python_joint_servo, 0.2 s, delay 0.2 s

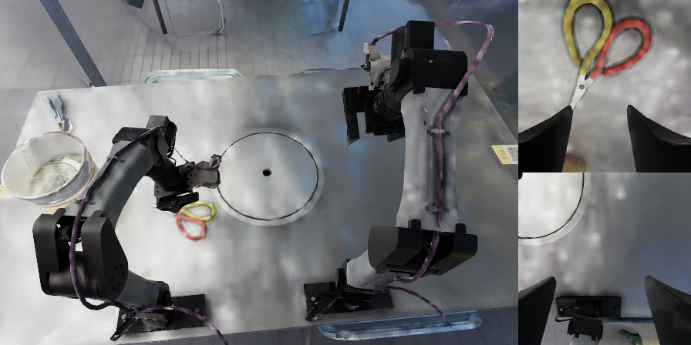R joints -12 86 110 -88 -6 -11, 271 -275 308, 44 1 -90, 0 -100 -1, 87. L joints -9 87 69 -69 14 77, 255 181 120, -1 -24 -97, -100 -6 2, 53. Camera -118 -16 835, 52 -3 -85, -9 -100 -2
right.servo_j([-0.202, 1.505, 1.918, -1.543, -0.097, -0.184])
right.gripper.move(0.087)
left.servo_j([-0.162, 1.527, 1.199, -1.210, 0.237, 1.336])
left.gripper.move(0.053)

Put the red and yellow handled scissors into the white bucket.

left.servo_j([-0.280, 1.597, 1.053, -1.060, 0.171, 1.662])
left.gripper.move(0.047)
